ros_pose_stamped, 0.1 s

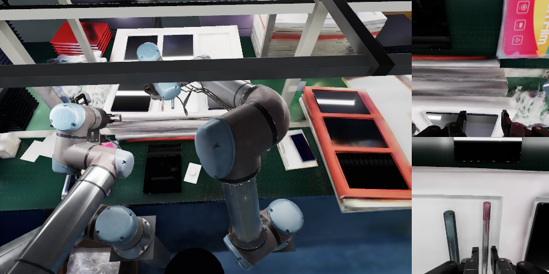R 560 157 195, 27 0 -96, 0 100 0, 18. L 394 346 255, 61 0 -79, 0 100 0, 50. Camera -189 2 972, 56 -3 -83, -5 -100 1
right_pose: {position: {x: 0.5597, y: 0.1572, z: 0.1951}, orientation: {x: 0.000, y: 0.991, z: -0.001, w: 0.136}}
right_gripper: {position: 0.0177}
left_pose: {position: {x: 0.3942, y: 0.3464, z: 0.2554}, orientation: {x: -0.002, y: 0.946, z: 0.001, w: 0.325}}
left_gripper: {position: 0.0496}

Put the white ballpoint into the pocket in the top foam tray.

right_pose: {position: {x: 0.5440, y: 0.1286, z: 0.2307}, orientation: {x: -0.003, y: 0.990, z: 0.000, w: 0.143}}
right_gripper: {position: 0.0181}
left_pose: {position: {x: 0.3941, y: 0.3465, z: 0.2553}, orientation: {x: -0.002, y: 0.946, z: 0.001, w: 0.325}}
left_gripper: {position: 0.0502}
